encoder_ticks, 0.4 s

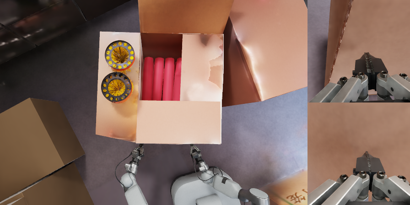R joints -48 89 -48 34 22 27 49, 462 29 394, 94 12 -31, 22 -92 32, 0. L joints 38 -52 9 -28 -58 -6 50, 553 393 465, 70 -50 -51, -35 -86 37, 0. Camera 723 268 1794, 8 -2 -100, -24 -97 0
1498,3059,1507,2439,2296,2354,2606,0,2484,1460,2156,1729,1391,1979,2618,0

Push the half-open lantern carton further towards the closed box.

1498,3048,1508,2444,2298,2357,2598,0,2478,1456,2157,1730,1393,1982,2615,0
